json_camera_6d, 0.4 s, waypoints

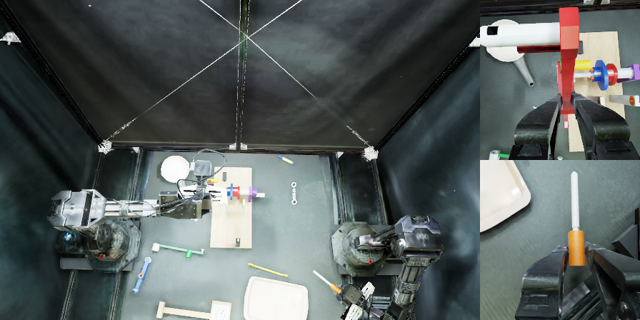R 345 461 1108, -49 -12 86, 63 -74 25, 16. L -117 98 1063, 0 -18 98, 100 3 0, 8. Camera 1249, 2 -43 -90
{"right": {"position": [0.345, 0.461, 1.108], "rotation": [-0.605, -0.666, -0.436, 0.627, -0.736, 0.254], "gripper": 0.016}, "left": {"position": [-0.117, 0.098, 1.063], "rotation": [0.029, -0.983, -0.181, 1.000, 0.029, 0.001], "gripper": 0.008}}

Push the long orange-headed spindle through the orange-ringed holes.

{"right": {"position": [0.225, 0.357, 1.095], "rotation": [-0.574, -0.449, -0.685, 0.550, -0.831, 0.085], "gripper": 0.000}, "left": {"position": [-0.117, 0.098, 1.063], "rotation": [0.029, -0.983, -0.181, 1.000, 0.030, 0.001], "gripper": 0.000}}
